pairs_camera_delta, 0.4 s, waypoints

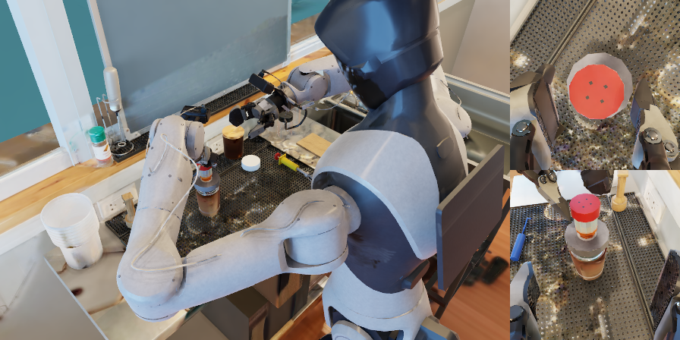R -42 -116 1162, -79 56 -26, -58 -53 62, 89. L -136 -23 1122, 10 17 98, 99 11 -12, 55. Camera 903, 0 -77 -64

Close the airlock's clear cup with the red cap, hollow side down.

R: rotation rx=+0.1 ry=+0.1 rz=-0.1 grip=+1 | L: position x=-3 y=-12 z=-43 rotation rx=-0.1 ry=+0.0 rz=-0.1 grip=+1
